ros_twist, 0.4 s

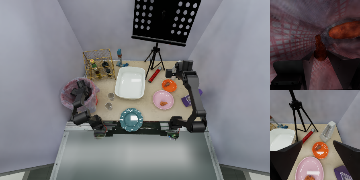R 360 -300 293, 78 1 -63, 2 -100 0, 86. L 235 494 65, 16 54 -83, -25 -79 -56, 33. Camera -166 13 950, 48 0 -88, 0 -100 0

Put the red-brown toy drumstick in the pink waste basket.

right_twist: {linear: {x: 0.000, y: 0.000, z: 0.000}, angular: {x: 0.00, y: 0.00, z: 0.00}}
right_gripper: {position: 0.086}
left_twist: {linear: {x: -0.002, y: 0.001, z: -0.004}, angular: {x: 0.00, y: -0.01, z: 0.00}}
left_gripper: {position: 0.047}
